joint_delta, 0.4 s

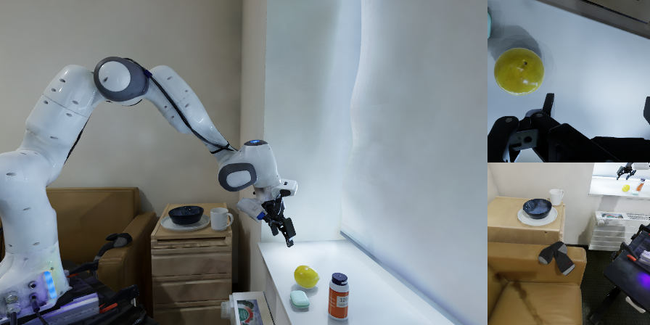R joints -38 31 0 -110 14 160 -24, 556 -432 112, 30 -13 -94, 48 88 3, 88. Camera -213 -853 482, 79 60 -13, 61 -79 1

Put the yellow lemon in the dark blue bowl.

R417532509553540470344501
